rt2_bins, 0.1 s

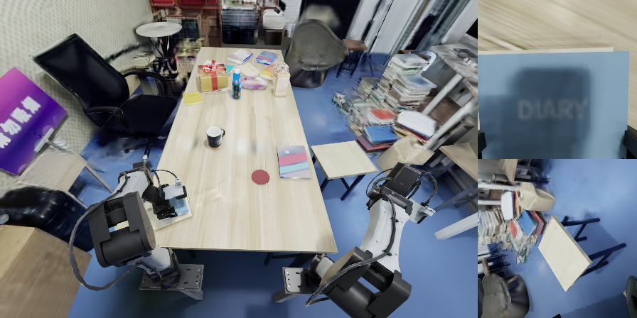R 234 -506 222, 41 -69 -59, -46 41 -79, 98. L 241 293 58, 12 -31 -94, -91 -42 2, 81. Camera -113 34 802, 64 -1 -77, 2 -100 3

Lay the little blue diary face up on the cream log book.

0 128 128 128 128 128 128 0 128 132 128 128 128 129 150
